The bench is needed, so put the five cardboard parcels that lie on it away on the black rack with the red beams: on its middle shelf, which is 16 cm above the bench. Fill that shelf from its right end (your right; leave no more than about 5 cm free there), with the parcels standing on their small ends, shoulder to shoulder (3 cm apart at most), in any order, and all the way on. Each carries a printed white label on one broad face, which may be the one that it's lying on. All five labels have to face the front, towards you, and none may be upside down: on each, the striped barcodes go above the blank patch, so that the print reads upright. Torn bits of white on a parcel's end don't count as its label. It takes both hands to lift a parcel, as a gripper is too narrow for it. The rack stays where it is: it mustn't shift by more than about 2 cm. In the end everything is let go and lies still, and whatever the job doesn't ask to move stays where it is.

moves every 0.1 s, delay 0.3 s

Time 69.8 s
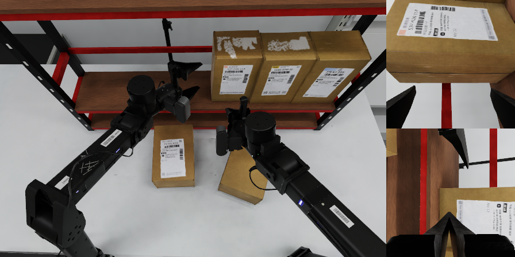C564 R519648341465542584500410544000 L497632358579513560496599484087

R493508495491501502500 L483516487485497500500
R493509495491500502500 L483516487485497500500
R490510494490500502500 L478519483481496501500
R491508495493500502500 L482514488486497501500
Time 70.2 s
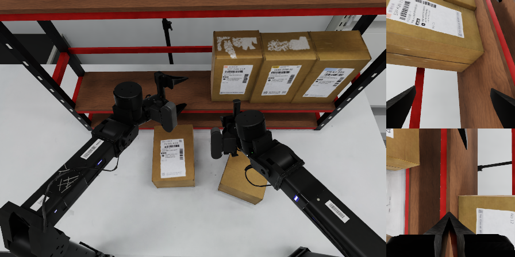C564 R516654337464555576499419558000 L488639350576530558495591459087

R492509494492500502500 L482515487485497501500
R490510494490500502500 L478520482481497501500
R487514491487499502500 L474522478478496501500
R487515490487499502500 L474524477478496501500
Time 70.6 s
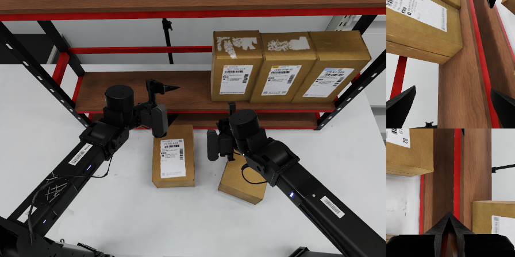C564 R513658334462562569499426567000 L481644345574541553495583444087

R492508495492500501500 L483516485485497501500
R492508495492500501500 L483516485485497501500
R490510494490500502500 L479518482482497501500
R491509494492500502500 L483513487486498501500
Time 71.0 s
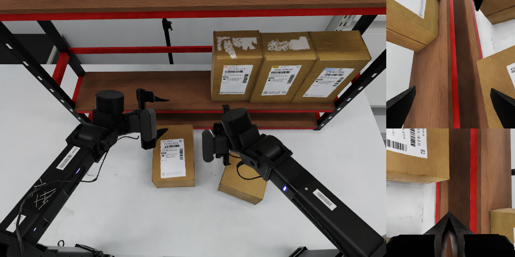C564 R509663331460571558499436577000 L473651337572554544496567426087

R491509494491500501500 L484514486486498501500
R489510493490499502500 L480516483484498501500
R492509495492499501500 L484513487487498501500
R492508495492500501500 L486513488488498501500
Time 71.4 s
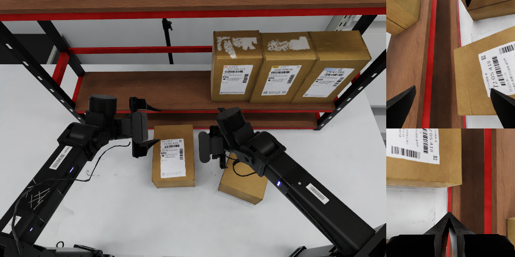C564 R507667328459576550498444583000 L467656332570562536497553415087

R491507495492500501500 L486512488488499501500
R491509494492500501500 L484513487487498501500
R495506497495500501500 L490507491491499501500
R495504498496500501500 L492505493493500500500
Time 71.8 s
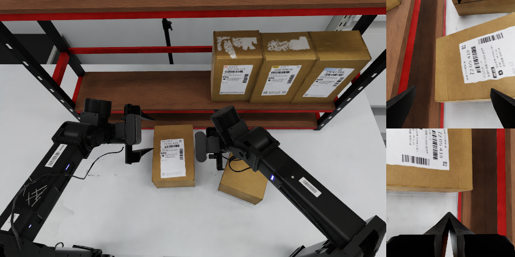C564 R503670325458581540497454589000 L461662327569568526499536407087

R494503498496500501500 L492506494493499500500
R495504498496501501500 L491507494493499501500
R495504498496501501500 L493505494495499501500
R496503499497500501500 L494504495495500500500
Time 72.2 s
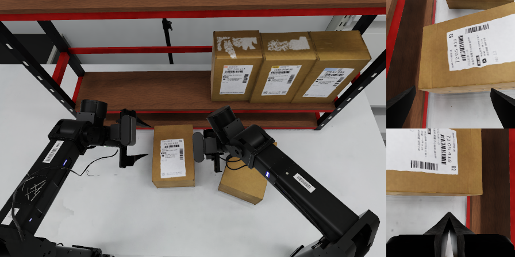C564 R501673323457584534497461592000 L457665324568571518500525403087

R496503499497500501500 L494504496495500500500
R496503500 L494504495495499500500
R496503500497500500500 L494503496496499500500
R496502500 L496502497497500500500
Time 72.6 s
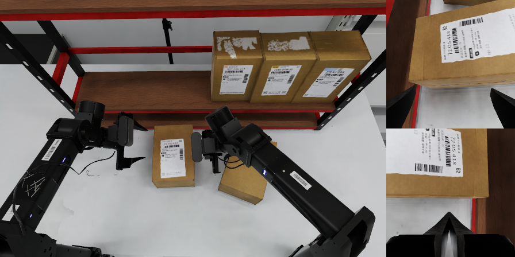C564 R500674322456585530497465594000 L454668322567573514500518402087

R497501500 L498501498
R498500501
R498500501
R498500501
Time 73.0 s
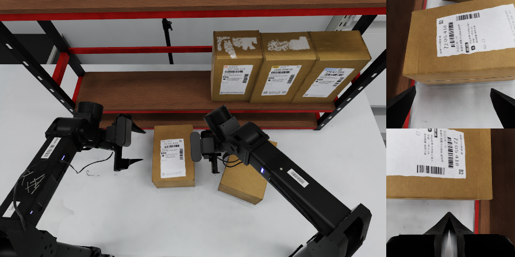C564 R500675321456586528496467594000 L453669321567573511501515401087

hold
hold
hold
hold
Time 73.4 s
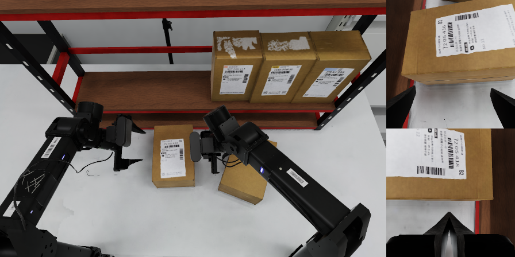C564 R499675321456586528496468595000 L453669321567573511501514401087

R498509501496500500500 L504512499496499498500
R496519502492500500500 L509524499492499495500
R493528501489500500500 L512534500488500494500
R491530501487500500500 L514536503488500493500
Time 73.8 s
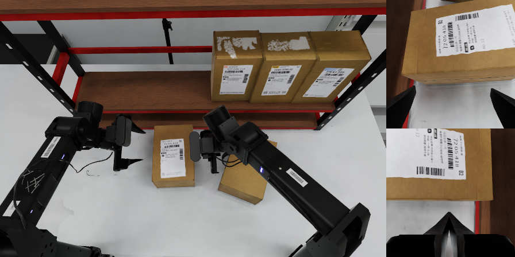C564 R499675321456586527496468595000 L453669321567573510501514401087

R494519501492500500500 L510523502492500495500
R486504496496498503500 L514505499497501495500
R476492494499496507500 L521493497500502494500
R467487490499493511500 L526488495500503490500
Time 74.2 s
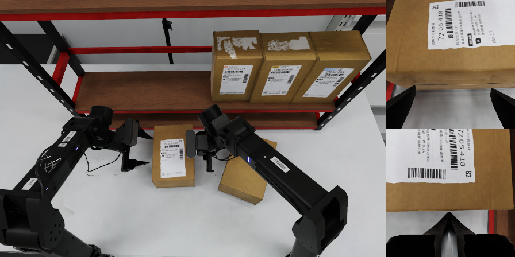C564 R496685322456589516496481598000 L456681321572569501501500400087

R456480486499489517500 L531482494501505486500
R455479485499489518500 L531481493501506485500
R456471485500489519500 L531472493501506484500
R455462486501489520500 L532464493502507483500
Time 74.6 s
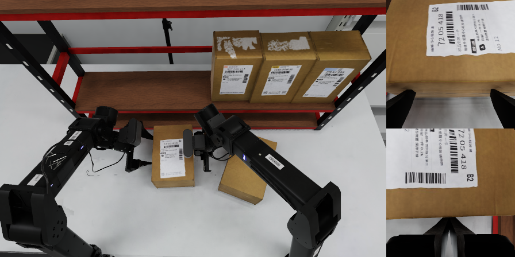C564 R494686322456589514497483598000 L459681321574568500502498400087

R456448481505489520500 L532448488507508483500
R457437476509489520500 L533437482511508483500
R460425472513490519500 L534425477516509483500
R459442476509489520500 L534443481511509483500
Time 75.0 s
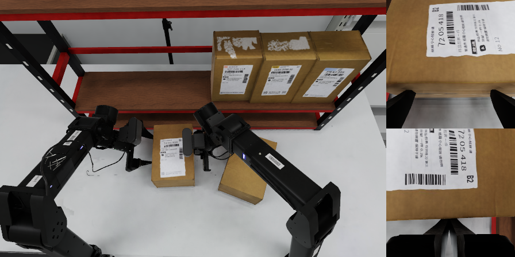C564 R494684322457589514497483599000 L459680321574568500502498400087

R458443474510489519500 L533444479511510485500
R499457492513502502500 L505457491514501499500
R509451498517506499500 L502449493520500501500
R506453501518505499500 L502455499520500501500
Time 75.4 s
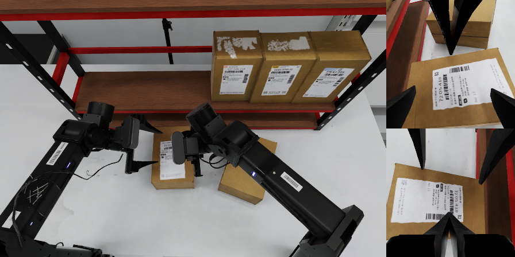C564 R483663315442579521492469595000 L468659315582557505494516401087

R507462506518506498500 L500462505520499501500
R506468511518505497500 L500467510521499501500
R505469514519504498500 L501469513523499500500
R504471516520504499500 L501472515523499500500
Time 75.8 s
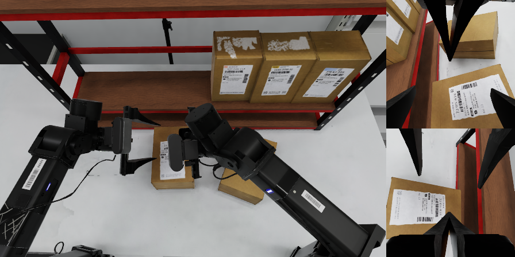C564 R483644313441571539496450586000 L469639313583553517493539408087

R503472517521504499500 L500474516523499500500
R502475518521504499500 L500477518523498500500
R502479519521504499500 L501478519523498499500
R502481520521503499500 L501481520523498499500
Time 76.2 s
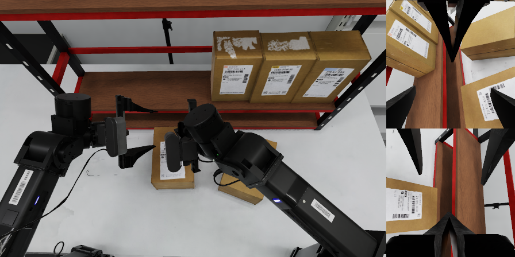C564 R483633318444561556498431573000 L470628316584545530494563422087

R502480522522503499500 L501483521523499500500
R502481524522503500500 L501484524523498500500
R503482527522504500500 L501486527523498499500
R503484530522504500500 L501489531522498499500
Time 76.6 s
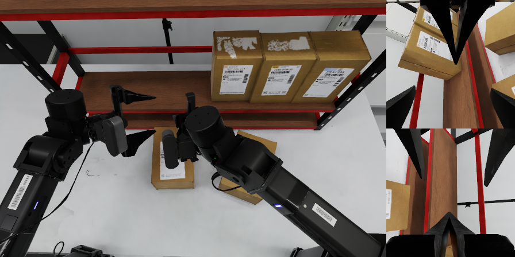C564 R483626325446545571499416554000 L470620322585533541495582443087

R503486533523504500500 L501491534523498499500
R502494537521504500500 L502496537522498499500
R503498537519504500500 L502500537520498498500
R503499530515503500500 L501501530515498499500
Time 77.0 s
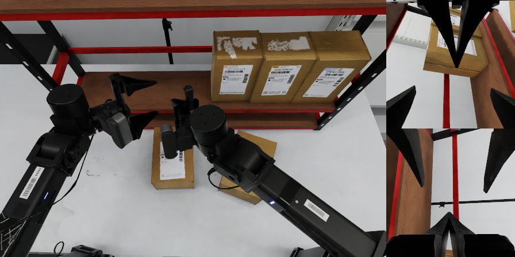C564 R482620333446528580500406533000 L471616330585522547496593465087

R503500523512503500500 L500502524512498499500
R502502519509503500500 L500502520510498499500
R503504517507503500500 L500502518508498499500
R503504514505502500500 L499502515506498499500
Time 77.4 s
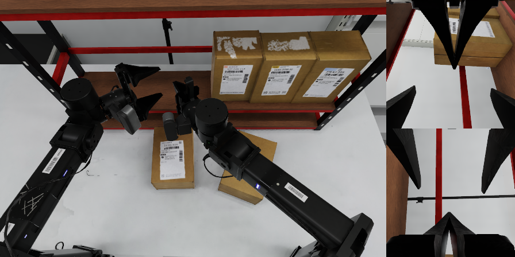C564 R483620348450508586501400510000 L473618344585508552498599488087

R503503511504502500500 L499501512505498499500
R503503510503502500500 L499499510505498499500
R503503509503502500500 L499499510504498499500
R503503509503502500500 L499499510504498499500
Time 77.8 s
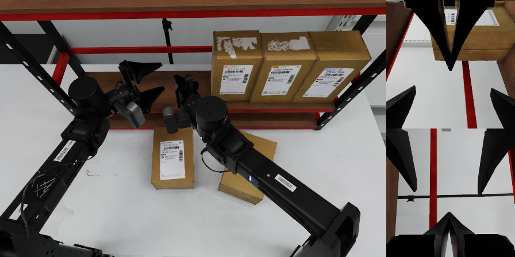C564 R483621353451501587502400502000 L473620349585503552498600496087

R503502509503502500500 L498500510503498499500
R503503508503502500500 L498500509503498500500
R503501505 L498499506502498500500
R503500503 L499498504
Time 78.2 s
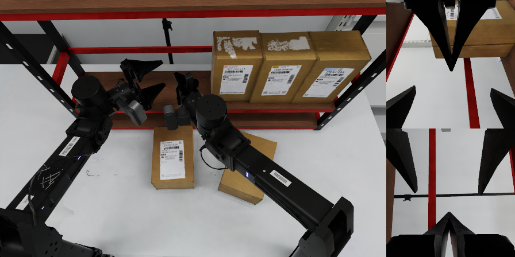C564 R483621356452498588502400499000 L474620352585501552499600500087

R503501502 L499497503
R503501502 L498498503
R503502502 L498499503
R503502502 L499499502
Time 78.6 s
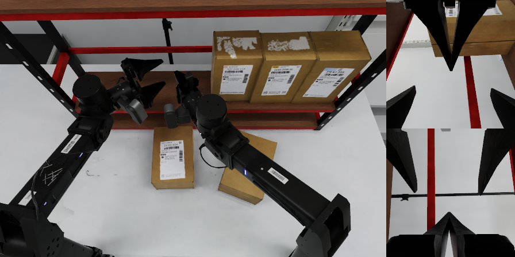C564 R483622357452496588503400497000 L474621353585500553498600502087

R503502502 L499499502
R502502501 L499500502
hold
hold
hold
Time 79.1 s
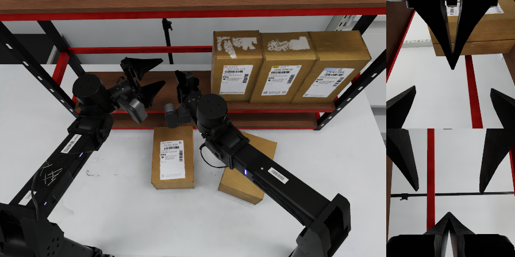C564 R484622358453496588502400497000 L473620354585500553499600503087

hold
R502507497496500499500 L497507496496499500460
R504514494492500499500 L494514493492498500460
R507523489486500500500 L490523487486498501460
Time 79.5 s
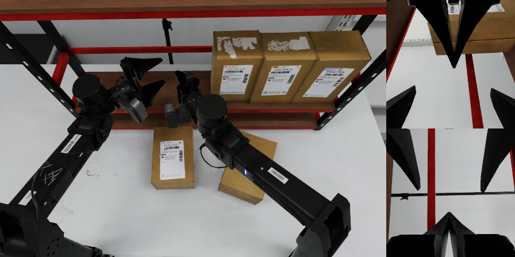C564 R484622358453496588502400497000 L473620354584499554499600503087

R508526485482500500500 L487528484482497501460
R508531483480500500500 L486533482479497501460
R509533482479500500500 L486534482479497502476
R506524488485500500500 L490524487485498501500
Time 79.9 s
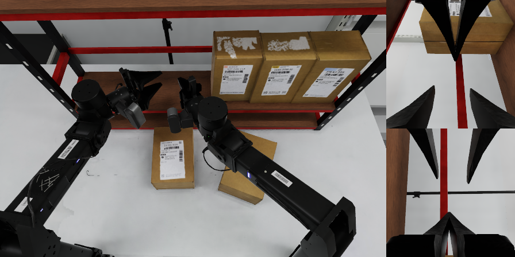C564 R486629355453507588500400508000 L471626351583506555498600491033

R506523487485499500500 L490523486485498501500
R508527485482499501500 L488528483483498501500
R506521487486499501500 L491523486486499501500
R505523486485499501500 L491524485485499501500
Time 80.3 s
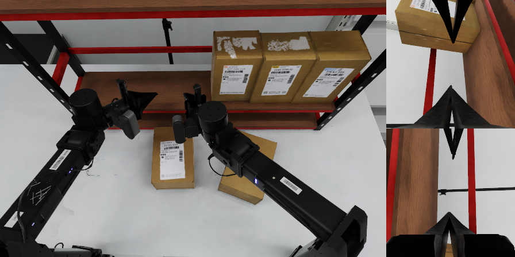C564 R489639351454525585499404528000 L466635346580519556497596471000

R506527483482499501500 L489527482483498501500
R505521486485499501500 L492522485486499500500
R506522486485499500500 L492523485485499500500
R507526483482499500500 L490527482483498501500
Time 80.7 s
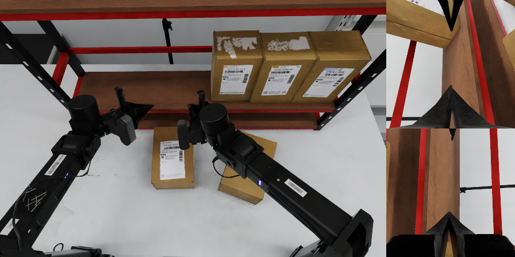C564 R491648346455540580499410544000 L462644342578531554497589454000

R505520486486499501500 L492522484486499501500
R505519486486499501500 L493521486487499500500
R504519486486499501500 L492521487487499500500
R505521485485499501500 L492522486486499500500
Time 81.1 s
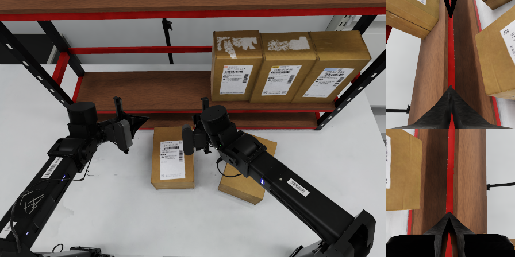C564 R495659340456558569498423563000 L458655336575544549498576435000

R502513490490500501500 L496514489491500500500
R501511491492499501500 L498512491493501500500
R501511491492499501500 L498512492493501500500
R501511491491499501500 L497512492493500500500
